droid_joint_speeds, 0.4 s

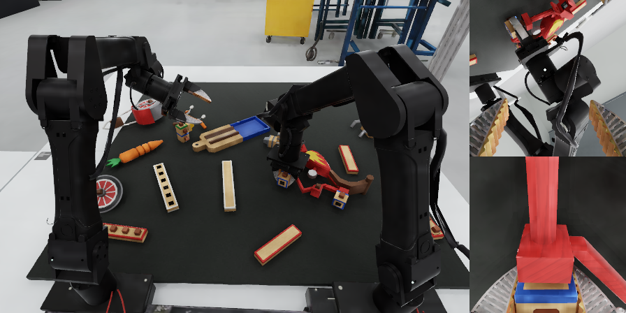R joints 28 117 78 -50 1 54, 329 -120 31, 1 -1 -100, -47 -89 1, 31. L joints -3 121 107 -78 63 -50, 398 120 217, -6 -89 -45, 78 -33 53, 59. Camera -195 -3 566, 75 4 -66, 4 -100 -1

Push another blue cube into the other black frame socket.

[0.00, -0.06, 0.08, -0.14, 0.00, -0.04, 0.54, 0.00, 0.00, 0.00, 0.00, 0.00, 0.00, 0.35]
